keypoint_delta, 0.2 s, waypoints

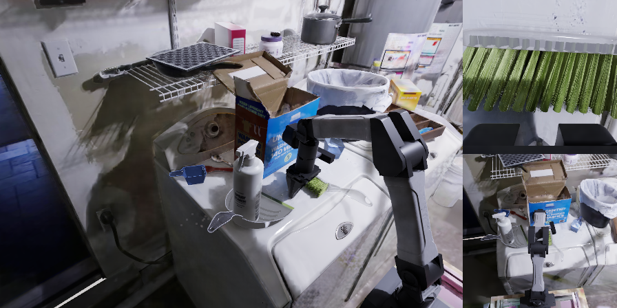R 207 604 636, 1 100 0, 64 -1 -77, 7. Camera 610, 1 57 82, 100 -1 0

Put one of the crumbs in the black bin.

R499496502503500496494500507
